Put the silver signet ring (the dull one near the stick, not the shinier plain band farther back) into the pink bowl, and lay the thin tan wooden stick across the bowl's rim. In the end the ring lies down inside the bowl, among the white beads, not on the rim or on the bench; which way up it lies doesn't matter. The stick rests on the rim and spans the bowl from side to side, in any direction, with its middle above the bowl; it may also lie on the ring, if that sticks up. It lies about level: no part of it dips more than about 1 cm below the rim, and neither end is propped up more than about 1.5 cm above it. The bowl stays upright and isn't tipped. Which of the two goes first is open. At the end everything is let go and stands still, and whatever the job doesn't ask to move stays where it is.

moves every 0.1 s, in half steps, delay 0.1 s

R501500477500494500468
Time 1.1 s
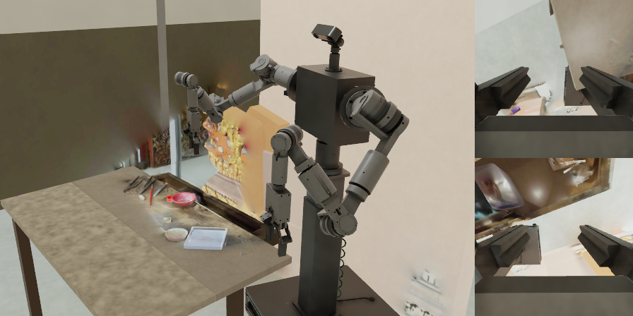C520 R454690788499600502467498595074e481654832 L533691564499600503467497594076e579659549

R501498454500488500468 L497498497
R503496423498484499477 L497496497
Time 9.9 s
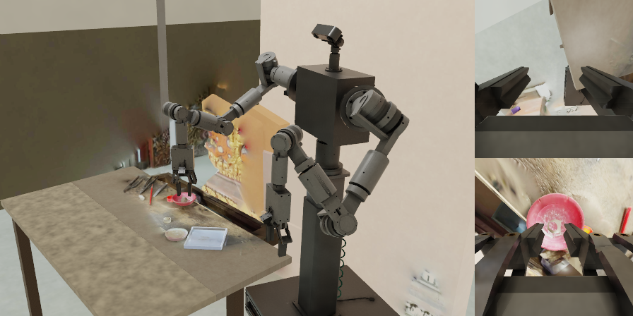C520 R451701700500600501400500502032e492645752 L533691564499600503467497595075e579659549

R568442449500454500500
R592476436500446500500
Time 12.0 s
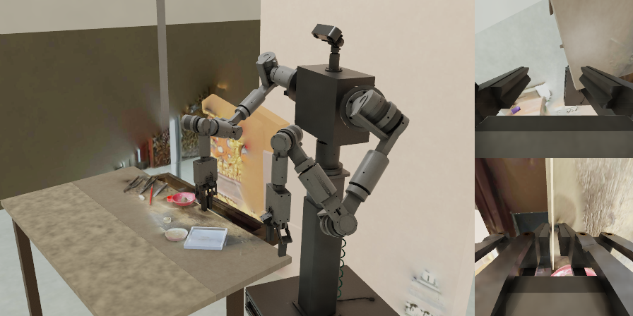C520 R474713684501600500421500439012e502650748 L533691564499600503467497595075e579659549

hold
R500500500500500500495
R500500500500500500495
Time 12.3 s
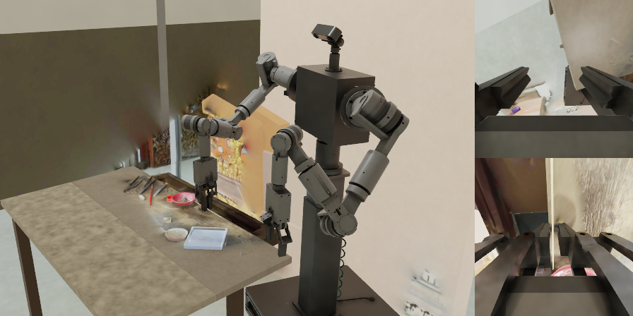C520 R474713683500600500421500439011e502650748 L533691564499600503467497595075e579659549

R500500500500500500495
R499500502500500500496
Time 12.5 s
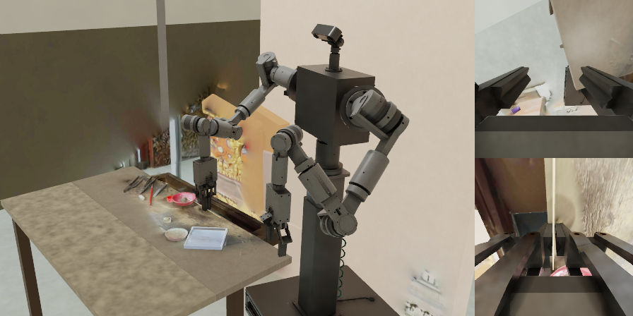C520 R474713683500600500421500439003e502650748 L533691564499600503467497595075e579659549

hold
hold
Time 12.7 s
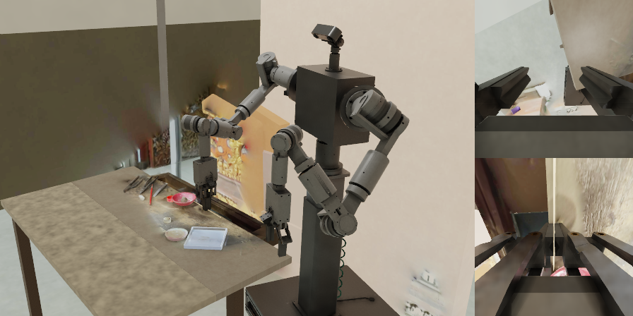C520 R474713684500600500421500439001e503650748 L533691564499600503467497595075e579659549

hold
hold
R500500500500500500507
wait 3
R508494501
R515488501
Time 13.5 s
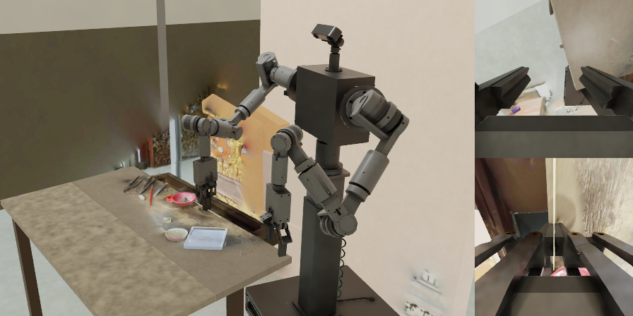C520 R474713684500600500421500439001e503650748 L533691564499600503467497595075e579659549

R521480505
R529474508
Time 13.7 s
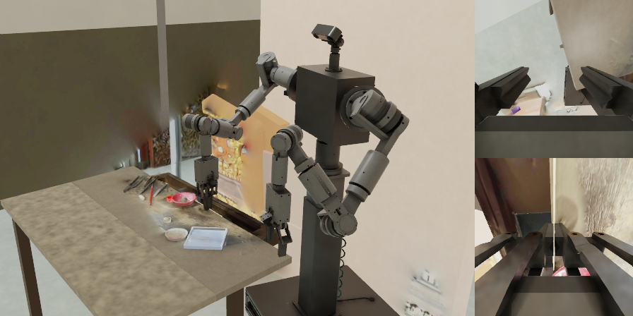C520 R476711684500600500421500439001e503651748 L533691564499600503467497595075e579659549

R519452507
R506434506
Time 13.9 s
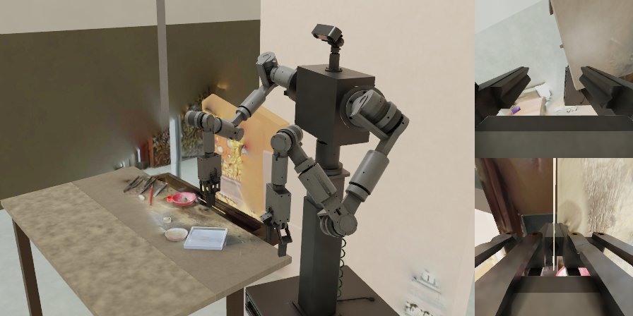C520 R479707686501600501421501439001e504650747 L533691564499600503467497595075e579659549

R464438517
R428452530
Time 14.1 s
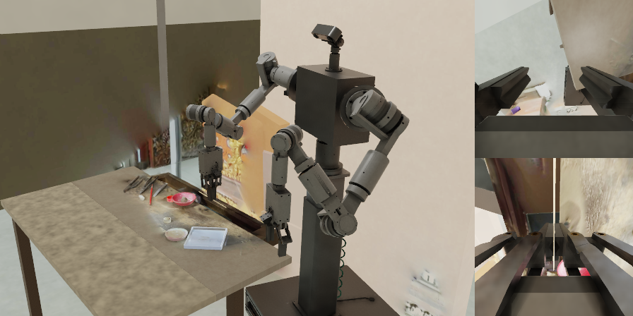C520 R477700687500600500421501438001e501648747 L533691564499600503467497595075e579659549

R407482542e438478534
R405506548e443488542
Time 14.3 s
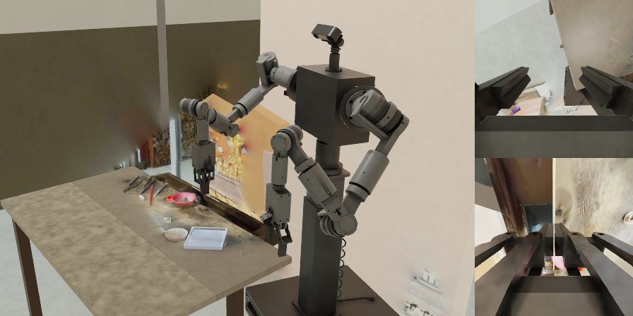C520 R467697691500600500421500439001e495646750 L533691564499600503467497595075e579659549

R415514545
R428512537
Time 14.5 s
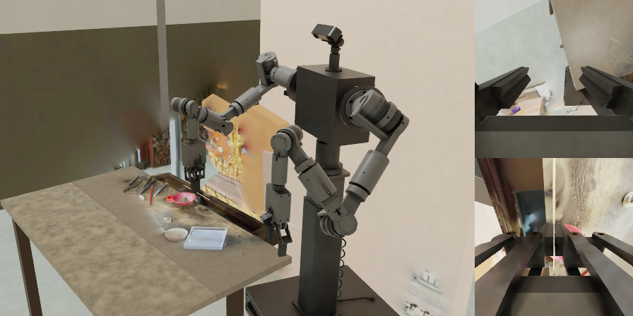C520 R458700696500600501421501439001e490645754 L533691564499600503467497595075e579659549

R446508528
R459504522
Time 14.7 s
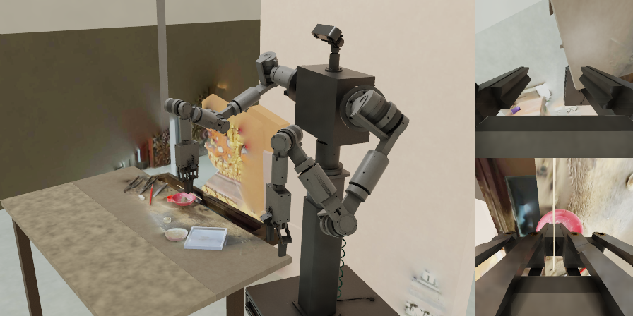C520 R452701700500600501421501439001e487644756 L533691564499600503467497595075e579659549

R480502510
R495500502
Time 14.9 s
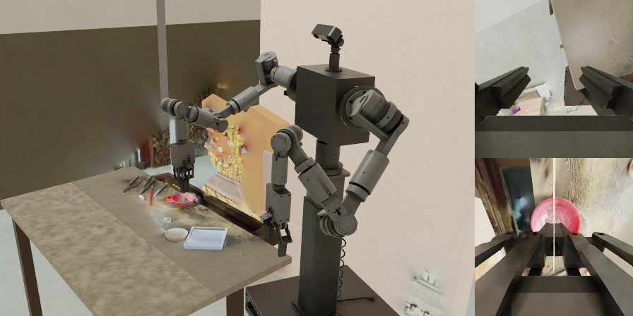C520 R449701701500600501421501439001e486644757 L533691564499600503467497595075e579659549

hold
hold
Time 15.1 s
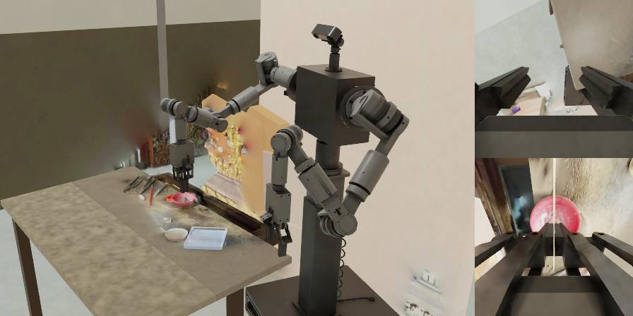C520 R449701701500600501421501439001e486644757 L533691564499600503467497595075e579659549

R498514499
R497530497
R498528499
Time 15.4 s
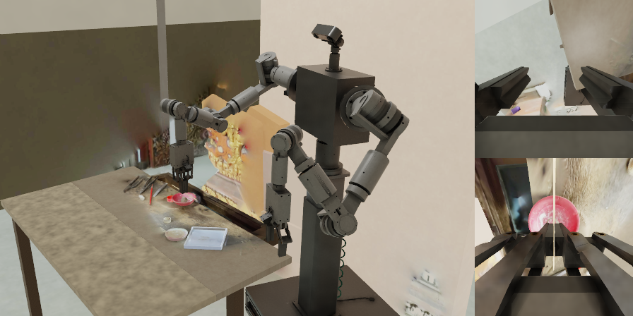C520 R449703700500600500420500439001e486644757 L533691564499600503467497595075e579659549

R499522502
R500510500
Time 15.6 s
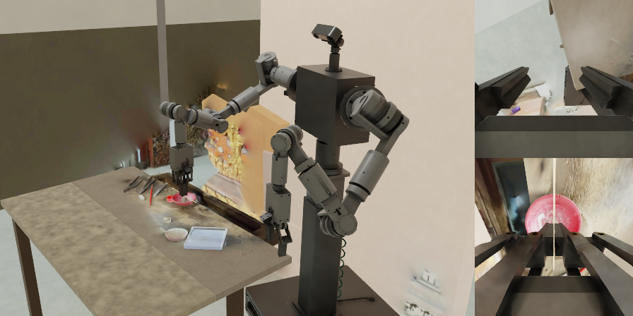C520 R449706700500600500420500439001e487645758 L533691564499600503467497595075e579659549

hold
hold
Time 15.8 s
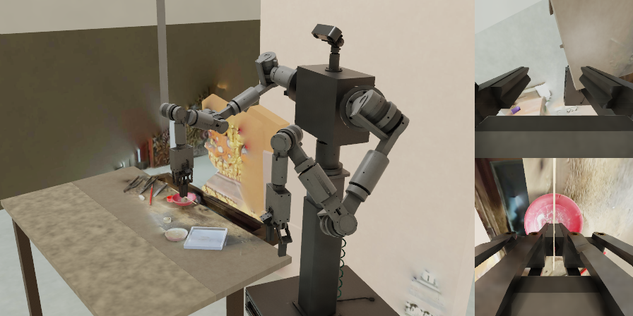C520 R449706700500600500420500439001e487645758 L533691564499600503467497595075e579659549

hold
R500500500500500500516
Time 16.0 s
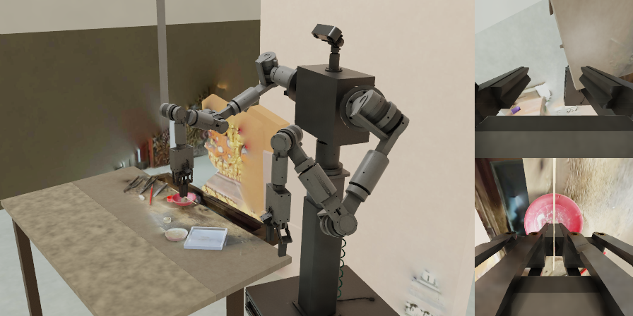C520 R449706700500600500420500439001e487645758 L533691564499600503467497595075e579659549

R500500500500500500516
R500500500500500500512
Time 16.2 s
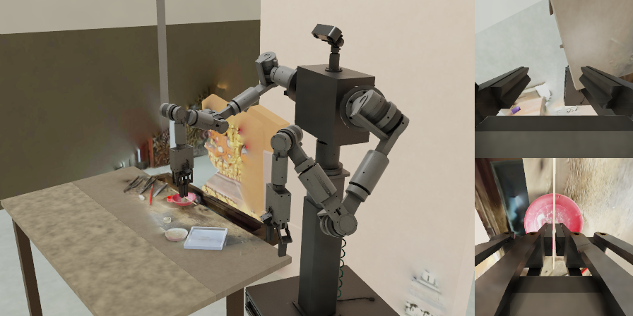C520 R449706700500600500420500439013e487645758 L533691564499600503467497595075e579659549

hold
hold
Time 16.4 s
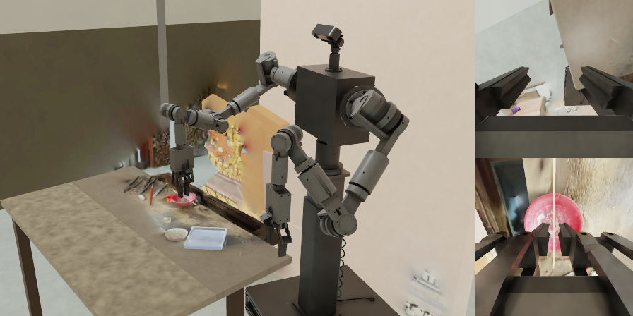C520 R449706700500600500420500439015e487645758 L533691564499600503467497595075e579659549

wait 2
R500482500
R500462500
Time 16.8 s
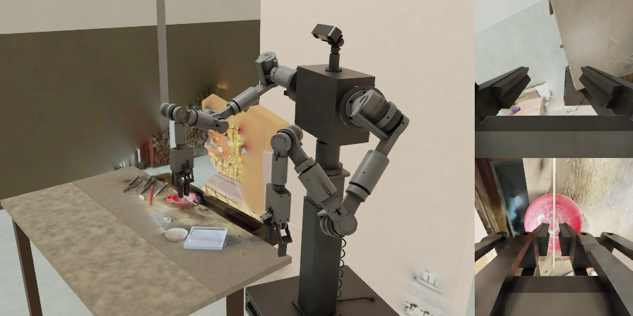C520 R449705701501600501420501439015e486645758 L533691564499600503467497595075e579659549

R509436511499500502540
R521416524500500500540
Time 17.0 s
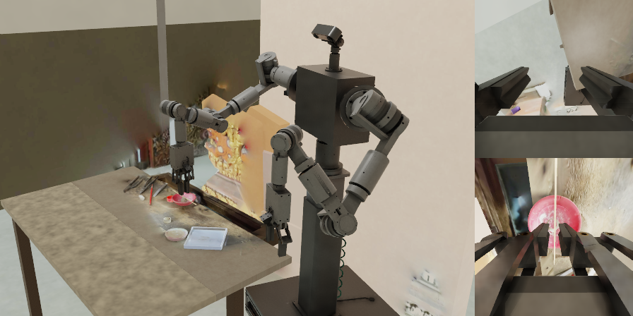C520 R450701701500600501421501439020e486644757 L533691564499600503467497595075e579659549

R537430540500500500540
R549452553500500500530
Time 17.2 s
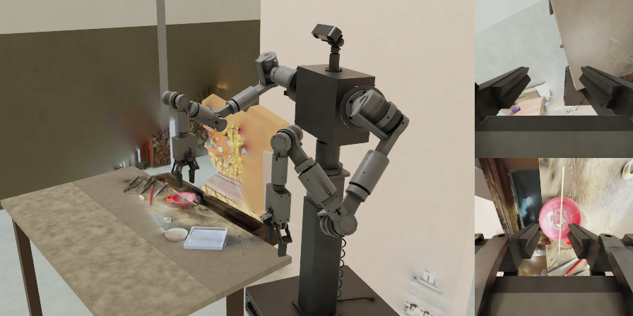C520 R453690705499600500421500439056e485644759 L533691564499600503467497595075e579659549

R544476551500500500518
R533486539500500500509
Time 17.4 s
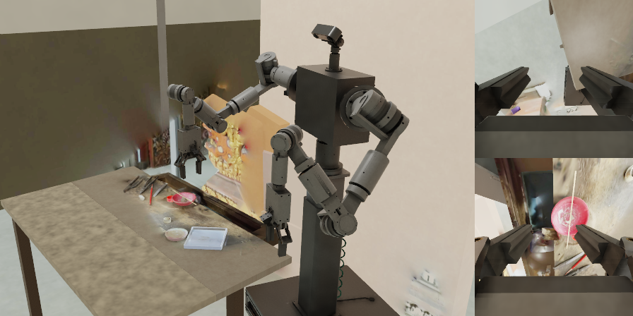C520 R459687710500600500421500439071e486646761 L533691564499600503467497595075e579659549

R518494521
R505498504
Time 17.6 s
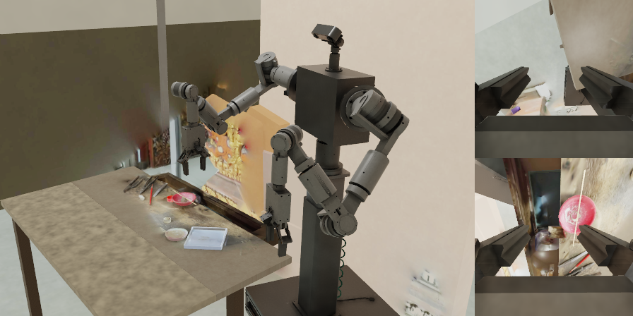C520 R461686713500600501421500439072e486647762 L533691564499600503467497595075e579659549

hold
hold
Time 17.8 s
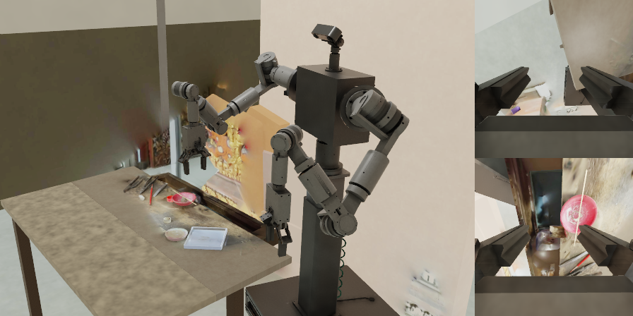C520 R461686713500600501421500439072e486648762 L533691564499600503467497595075e579659549

hold
hold
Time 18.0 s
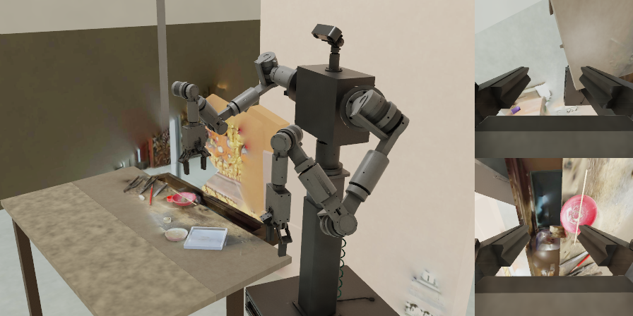C520 R461686713500600501421500439072e486648762 L533691564499600503467497595075e579659549

hold
hold
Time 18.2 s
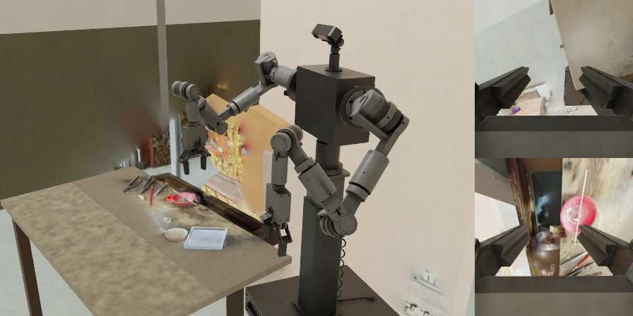C520 R461686713500600501421500439072e486648762 L533691564499600503467497595075e579659549

hold
hold
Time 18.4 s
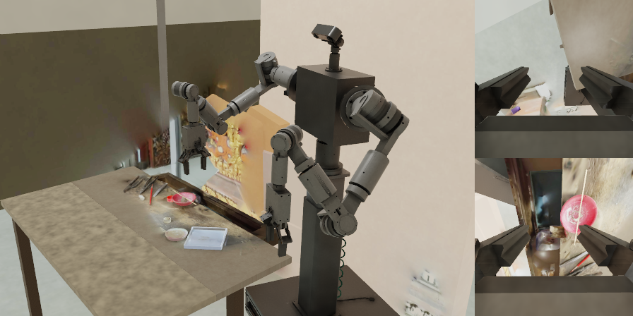C520 R461686713500600501421500439072e486648762 L533691564499600503467497595075e579659549

hold
hold
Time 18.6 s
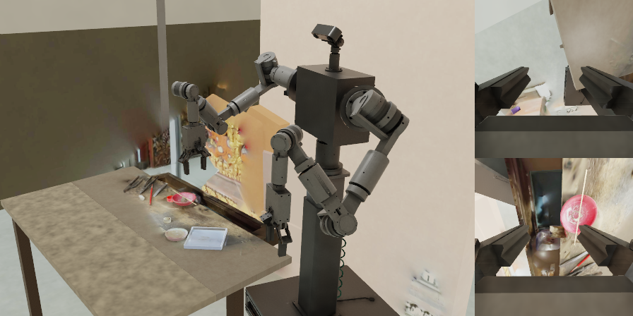C520 R461686713500600501421500439072e486648762 L533691564499600503467497595075e579659549

hold
hold
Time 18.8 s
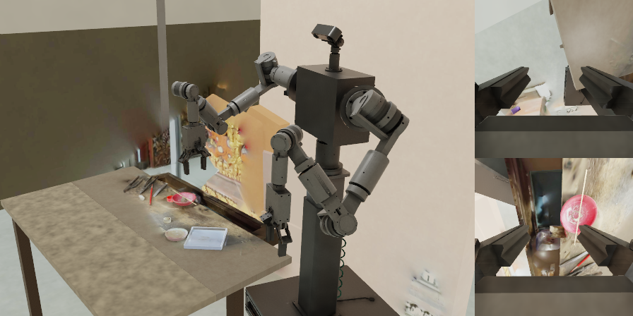C520 R461686713500600501421500439072e486648762 L533691564499600503467497595075e579659549

done
